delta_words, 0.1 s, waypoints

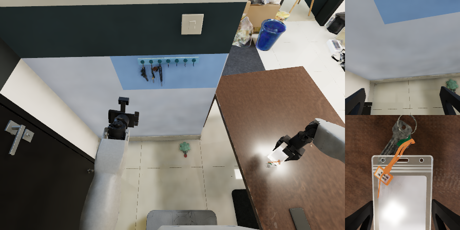R 551 861 265, -32 91 -26, -61 1 79, 67. L -235 726 433, -9 62 78, 98 17 -2, 89. Base. Camera 941, 0 86 50, 100 1 0

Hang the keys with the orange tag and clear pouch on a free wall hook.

R up 1 tipaway 1 close 6 L right 0 B515503513
